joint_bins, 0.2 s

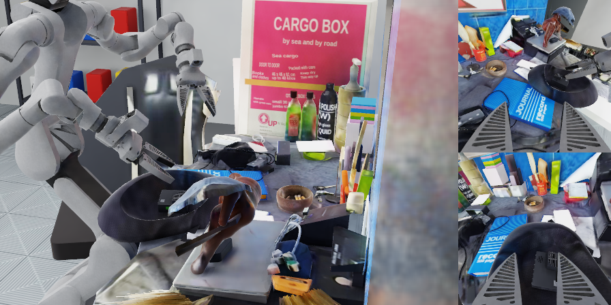R joints -99 -25 22 -157 70 -77 -23, 403 -165 139, 68 33 -66, 32 -94 -15, 74. L joints 86 57 -29 -143 -64 69 -30, 400 125 229, 39 -67 -63, -79 -59 15, 102. Camera 976 -1603 836, -24 89 -38, 97 26 0

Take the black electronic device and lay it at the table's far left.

133 102 130 137 122 136 162 144 105 167 163 145 117 101 121 216
